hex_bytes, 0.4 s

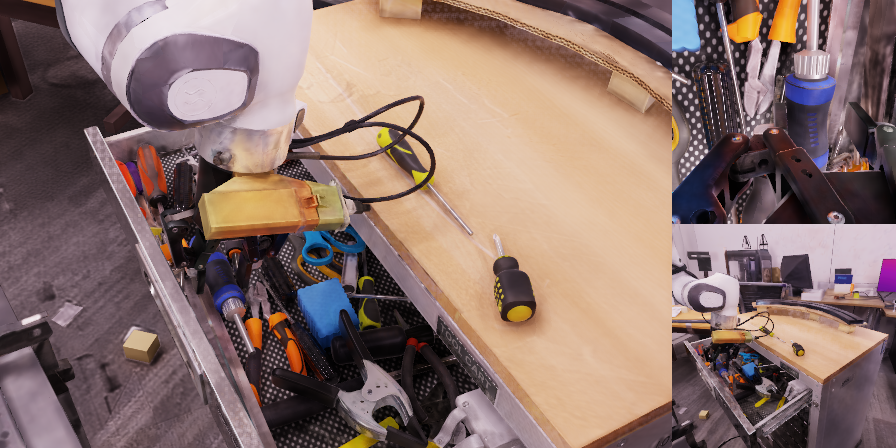R -124 627 587, -20 98 -10, -90 -22 -38, 47. Camera 539, 0 68 73, 100 0 0

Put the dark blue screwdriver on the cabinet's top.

8028007F9800800800963
